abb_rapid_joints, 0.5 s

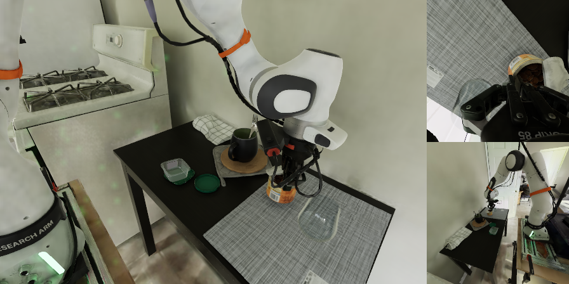R joints -14 25 -12 -118 8 143 14, 533 -251 93, -1 0 -100, 71 70 0, 10. Camera 88 -437 497, 57 63 -52, 75 -67 1
MoveAbsJ [-14.0,25.0,-11.6,-118.3,7.6,143.2,13.7], vmax, fine, tool0;
g_MoveTo 9.6;

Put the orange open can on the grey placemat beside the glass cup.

MoveAbsJ [-14.0,24.8,-11.5,-119.0,7.5,143.5,13.8], vmax, fine, tool0;
g_MoveTo 0.2;
